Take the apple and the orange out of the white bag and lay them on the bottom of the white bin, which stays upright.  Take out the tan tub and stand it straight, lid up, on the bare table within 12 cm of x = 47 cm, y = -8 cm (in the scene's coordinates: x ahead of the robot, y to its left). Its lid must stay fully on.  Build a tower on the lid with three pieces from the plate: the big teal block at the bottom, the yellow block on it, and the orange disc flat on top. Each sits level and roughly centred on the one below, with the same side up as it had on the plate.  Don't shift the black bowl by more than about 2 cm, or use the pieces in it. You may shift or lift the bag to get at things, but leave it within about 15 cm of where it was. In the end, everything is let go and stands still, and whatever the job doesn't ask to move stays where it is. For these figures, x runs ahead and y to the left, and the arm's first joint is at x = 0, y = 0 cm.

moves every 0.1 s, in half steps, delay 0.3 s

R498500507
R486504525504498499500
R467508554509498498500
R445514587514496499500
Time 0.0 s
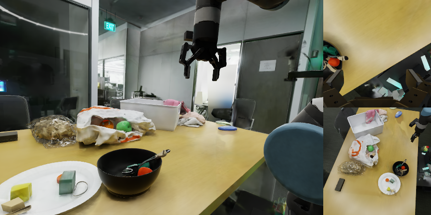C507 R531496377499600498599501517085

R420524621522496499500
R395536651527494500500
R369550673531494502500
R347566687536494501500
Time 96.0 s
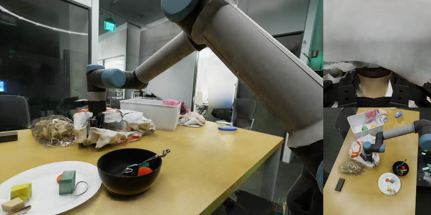C507 R434563422505600501491499600041

R521482502
R521480502
R520476500
R519472499
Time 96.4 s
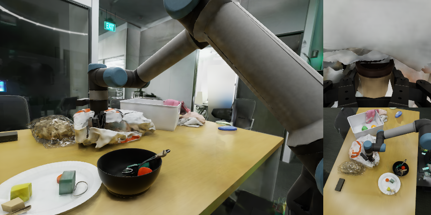C507 R436561423505600501491499600041

R516468498
R514464499
R512460499
R512456499
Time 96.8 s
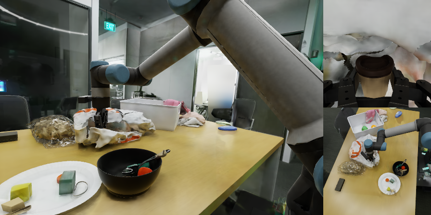C507 R438558423505600501491499600041

R509464498
R507462500
R504460499
R503462500
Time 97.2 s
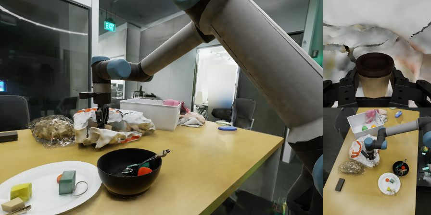C507 R439553423505600501491499600041

R503470500
R501480502
R501488502
R501494502
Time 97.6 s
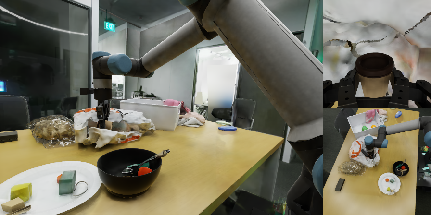C507 R440549423505600501491500600041

hold
hold
hold
hold
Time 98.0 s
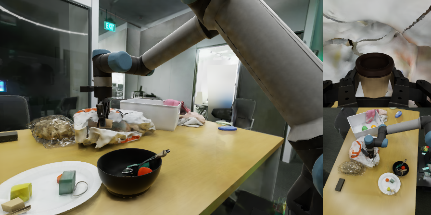C507 R440547423505600501490500600041

R502492499498496504490
R509474496490488517490
R517448490483474535490
R528422484479462555490
R533402478480454567490
R534394475483452572490
R531408478491460562490
R521436482496472545490
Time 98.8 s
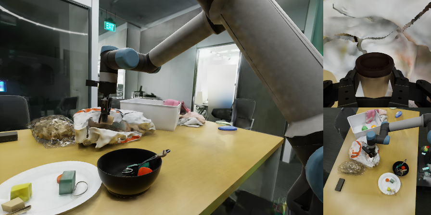C507 R442540422490599493479504598041

R513462488499482528490
R508482491499490516490
R505494494499496506490
R502500496
